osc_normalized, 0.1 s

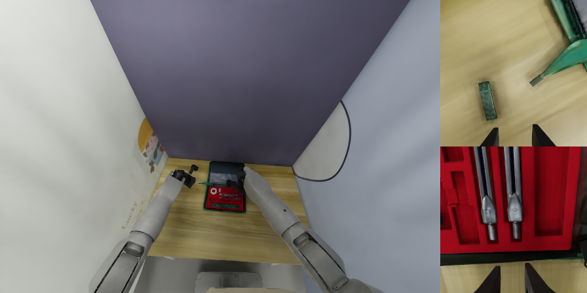R 565 -73 75, -3 1 -100, 99 -13 -3, 16. L 638 256 79, 36 -24 -90, -56 -83 -1, 22. Base. Camera 157 61 944, 69 1 -73, 1 -100 0

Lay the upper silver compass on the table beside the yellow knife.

[-0.010, 0.037, -0.017, -0.002, 0.012, 0.021, 0.64, 0.025, 0.036, 0.004, 0.006, -0.012, 0.085, 0.49, 0.000, 0.000, 0.000]
